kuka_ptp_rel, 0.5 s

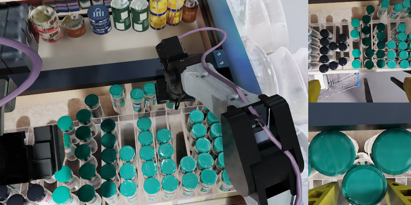R joints 13 137 107 -40 5 12, 525 -71 110, 35 -1 -94, 0 -100 1, 51. L joints 13 76 98 -82 7 12, 277 224 421, 50 -1 -87, -1 -100 0, 94. Camera 106 43 801, 50 -7 -86, -14 -99 0

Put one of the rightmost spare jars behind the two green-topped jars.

R: PTP_REL {A1 0.09, A2 0.00, A3 0.01, A4 -0.01, A5 0.03, A6 0.09}
R: GRIP(50.0)
